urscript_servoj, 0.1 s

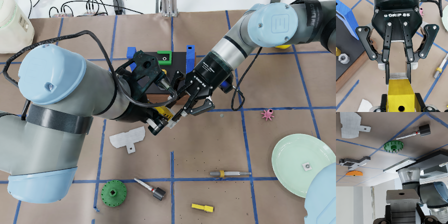R joints 94 -65 87 -61 -43 33, 442 -12 230, -57 71 -41, -79 -62 4, 33. L joints -108 -83 -115 -52 74 32, 418 21 275, 22 -36 -91, -79 -61 5, 40. Camera 177 -28 802, 42 4 -91, -1 -100 -5
servoj([1.6374, -1.1370, 1.5228, -1.0662, -0.7421, 0.5754]) # right
rq_move(161) # right
servoj([-1.8777, -1.4549, -2.0110, -0.9052, 1.2926, 0.5541]) # left
rq_move(141) # left

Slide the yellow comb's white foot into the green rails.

servoj([1.6374, -1.1370, 1.5230, -1.0656, -0.7429, 0.5753]) # right
rq_move(197) # right
servoj([-1.8753, -1.4528, -2.0109, -0.9068, 1.2909, 0.5561]) # left
rq_move(197) # left
